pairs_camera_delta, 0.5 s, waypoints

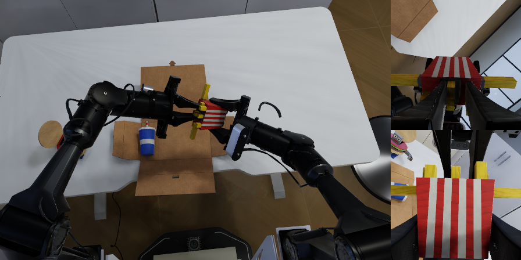R 40 -41 720, -85 -40 35, 25 -88 -40, 60. L -2 -46 689, 86 6 51, 26 -91 -33, 21. Camera 854, -1 -36 -93

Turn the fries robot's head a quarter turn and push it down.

R: position x=-2 y=+0 z=-2 rotation rx=+0.1 ry=-0.6 rz=-0.2 grip=-40 | L: position x=-20 y=+3 z=-23 rotation rx=+2.9 ry=+1.5 rz=-3.5 grip=+1
